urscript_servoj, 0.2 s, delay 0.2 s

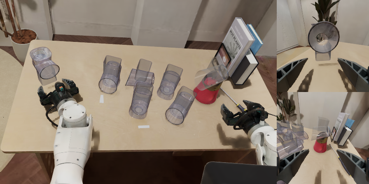R joints -97 -69 98 -114 6 37 15, 521 -264 168, 92 12 -37, 20 -96 18, 85. L joints 69 -74 -84 -58 -25 1 29, 614 439 49, 81 53 -26, 55 -84 0, 82. Camera -27 188 851, 63 -10 -77, 2 -99 14
servoj([-1.6934, -1.2118, 1.7051, -1.9912, 0.1038, 0.6424, 0.2624]) # right
rq_move(0) # right
servoj([1.2090, -1.2934, -1.4641, -1.0161, -0.4311, 0.0119, 0.4996]) # left
rq_move(10) # left

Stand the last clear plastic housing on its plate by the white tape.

servoj([1.0833, -1.2956, -1.4579, -0.8230, -0.4220, -0.0436, 0.4468]) # left
rq_move(7) # left
